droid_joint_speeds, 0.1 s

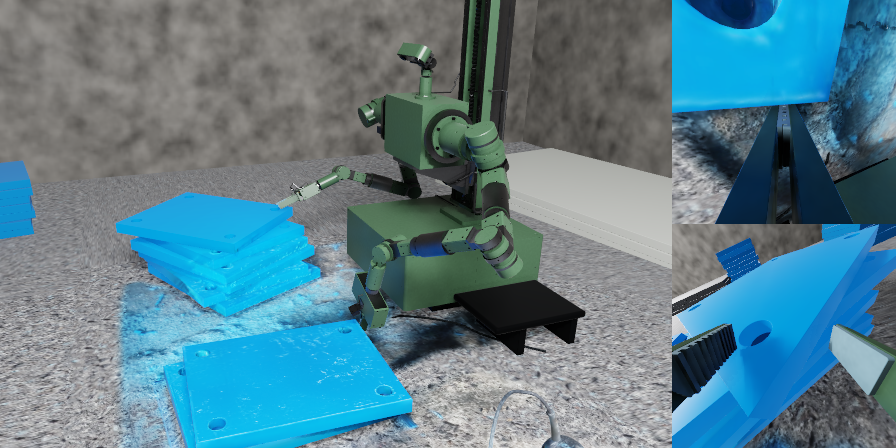R joints 70 -81 -74 -126 26 40 7, 397 -394 245, 93 1 -37, -11 -94 -31, 86. L joints 27 34 13 -117 -65 49 -66, 345 326 84, 4 -33 -94, 0 -94 33, 0. Camera 938 1742 965, -32 -88 -34, -94 34 0

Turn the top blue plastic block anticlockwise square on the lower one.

[0.00, 0.00, 0.00, 0.00, 0.00, 0.00, 0.00, 0.00, -0.02, 0.08, -0.02, 0.01, 0.05, 0.06, -0.18, 1.00]
